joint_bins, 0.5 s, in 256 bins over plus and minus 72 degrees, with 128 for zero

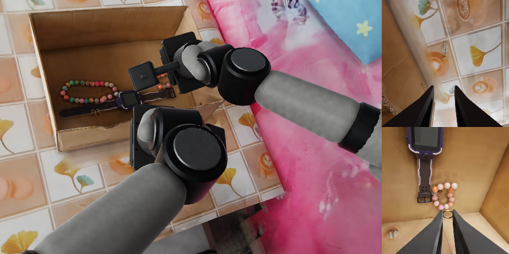R joints -51 14 -62 -63 -26 29 -52, 595 -92 74, 32 -2 -95, 94 16 32, 12. L joints -51 28 -69 -104 -26 49 -76, 431 22 109, 0 -1 -100, -96 28 0, 26. Camera 310 166 629, 25 -41 -88, -32 -89 32

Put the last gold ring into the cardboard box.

135 120 133 142 121 121 133 32 141 114 127 149 121 123 137 73
